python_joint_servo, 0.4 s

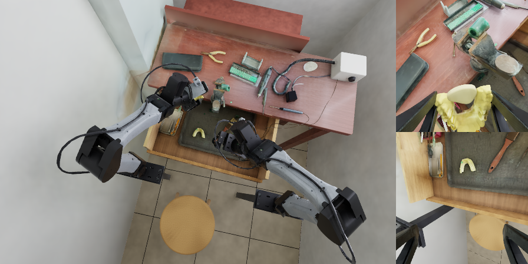R joints 52 82 50 -29 -11 58, 181 -22 104, 13 49 -86, -1 -87 -50, 98. L joints -22 83 48 -9 9 26, 359 139 139, 60 -41 -68, -71 -67 -22, 63. Camera -6 45 962, 24 6 -97, 23 -97 0
right.servo_j([0.915, 1.438, 0.873, -0.507, -0.197, 1.012])
right.gripper.move(0.098)
left.servo_j([-0.379, 1.454, 0.846, -0.159, 0.157, 0.460])
left.gripper.move(0.063)

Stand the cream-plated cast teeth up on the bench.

right.servo_j([1.027, 1.667, 0.976, -0.457, 0.021, 1.043])
left.servo_j([-0.330, 1.586, 1.031, -0.325, 0.094, 0.327])
left.gripper.move(0.057)
